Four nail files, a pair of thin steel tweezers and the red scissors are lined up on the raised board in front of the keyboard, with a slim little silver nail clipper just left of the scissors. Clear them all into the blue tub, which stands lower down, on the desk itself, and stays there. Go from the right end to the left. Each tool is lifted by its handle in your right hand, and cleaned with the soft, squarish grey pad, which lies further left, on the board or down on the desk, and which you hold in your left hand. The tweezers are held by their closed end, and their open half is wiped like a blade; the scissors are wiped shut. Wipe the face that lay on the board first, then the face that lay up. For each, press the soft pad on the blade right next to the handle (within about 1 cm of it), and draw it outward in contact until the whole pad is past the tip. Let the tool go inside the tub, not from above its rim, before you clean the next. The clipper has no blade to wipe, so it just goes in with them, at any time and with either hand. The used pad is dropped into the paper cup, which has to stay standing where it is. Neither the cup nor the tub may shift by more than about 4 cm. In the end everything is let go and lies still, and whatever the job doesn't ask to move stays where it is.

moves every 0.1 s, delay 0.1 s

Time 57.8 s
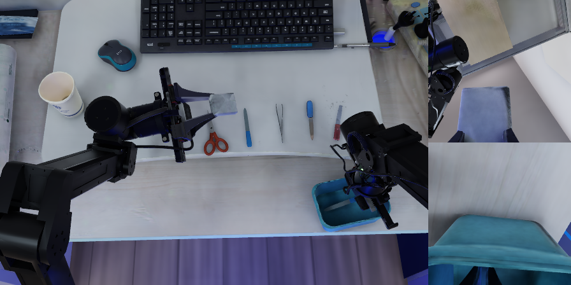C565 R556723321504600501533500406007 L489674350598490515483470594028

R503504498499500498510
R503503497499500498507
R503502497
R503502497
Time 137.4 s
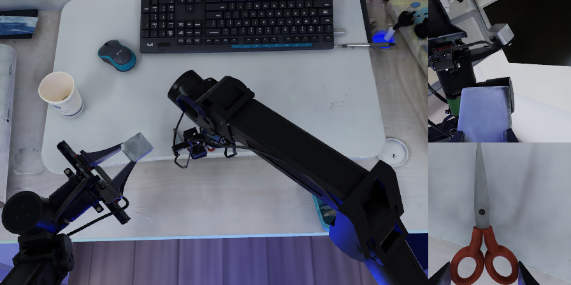C565 R487706345490597524592500540049 L453672329576495565437467570028

R507478507510478508490
R509479508510478508490
R512482509511479508490
R512484508511478508490
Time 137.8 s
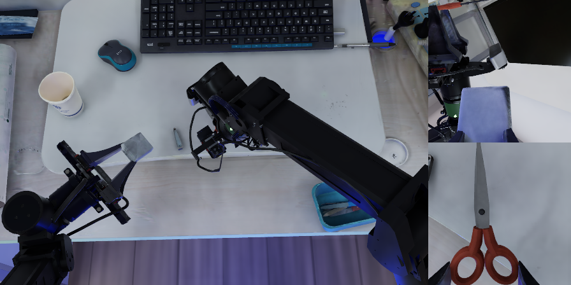C565 R493699347476593530579501561049 L453672329576495565437467570028

R512486508511478508490 L513502505500504500490
R512487509510478508490 L525503511500508500490
R513488508510478508490 L531503514500510500490
R513488507511477509490 L531502515501509501490
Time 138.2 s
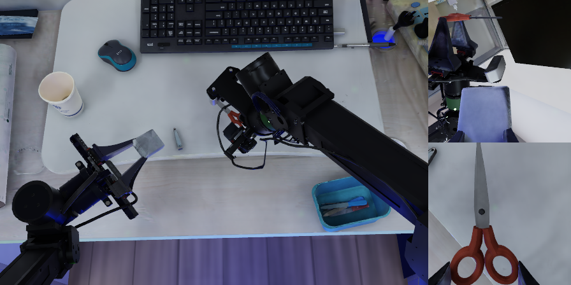C565 R500696351462587532562498578049 L459673332580495560442469575028

R513488507511477509490 L532502515501510501490
R514487508511477509490 L532502514501510500490
R514488506511477508490 L532503514501510500490
R513488505511476508490 L532502513501510500490
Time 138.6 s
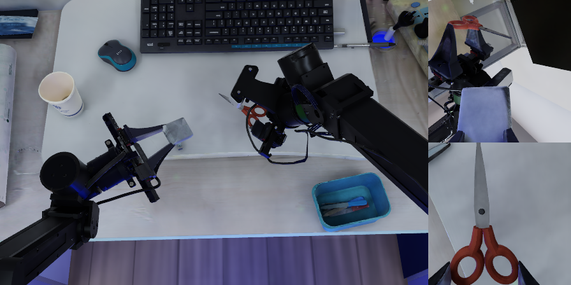C565 R507694353448580529540493591049 L471675338587495549452469582028

R513488505511476508490 L532503513501510500490
R514488504511477509490 L532503512501511500490
R515489503511477508490 L533503512501512501490
R514490502510477508490 L533503512501512501490
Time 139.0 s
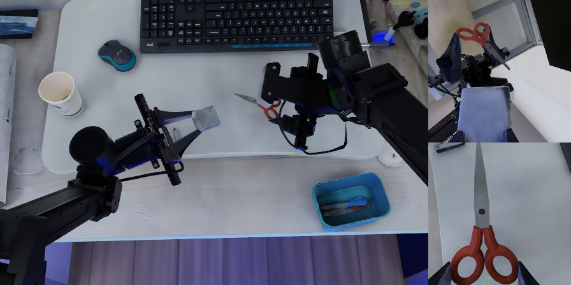C565 R515691357435572524517483597049 L483676344593495538463468587028

R513491502509478508490 L530505510500511501490
R511492501508481507490 L526505508500509500490
R508493500506484507490 L521504505500508500490
R502494498503489505490 L512502502500505500490
